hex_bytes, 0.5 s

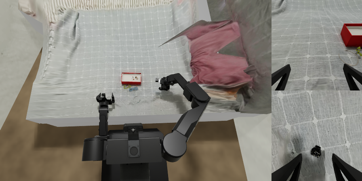R 242 1179 524, -35 94 5, 14 -1 99, 57. L -239 1160 442, -2 34 94, 100 0 2, 99. Camera 1235, 1 93 38, 100 -1 0

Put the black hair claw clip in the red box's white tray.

7B27F79098008008006A080080080080080080002C
